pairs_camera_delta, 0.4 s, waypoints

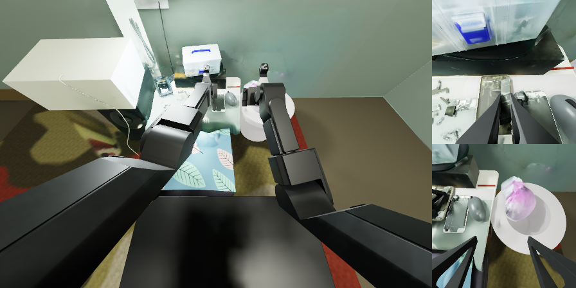R 168 -193 584, 1 -22 98, 100 -1 -1, 87. L -40 -277 719, 5 -34 94, 100 4 -3, 16. Base. Camera 514, -1 -50 -87

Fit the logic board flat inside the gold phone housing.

R: position x=+0 y=+0 z=+0 rotation rx=+0.1 ry=-0.4 rz=+0.9 | L: position x=-3 y=+2 z=+8 rotation rx=+0.7 ry=-0.3 rz=+0.0 grip=-15 | base forward=+0 left=+0 turn_left=+0.0
